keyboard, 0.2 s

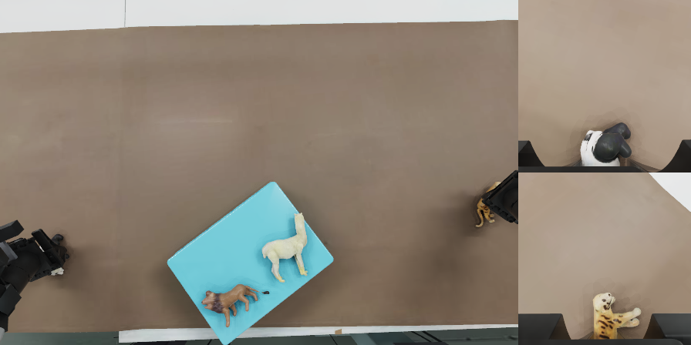R 565 842 50, 30 86 41, 80 0 -60, 23. L -522 848 -88, -19 87 45, 92 0 39, 47. Camera 865, -1 99 14, 100 1 0

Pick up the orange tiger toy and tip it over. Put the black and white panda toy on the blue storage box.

R> a2 r22 s9 k2 x23 L> d2 r32 s5 k1 x44
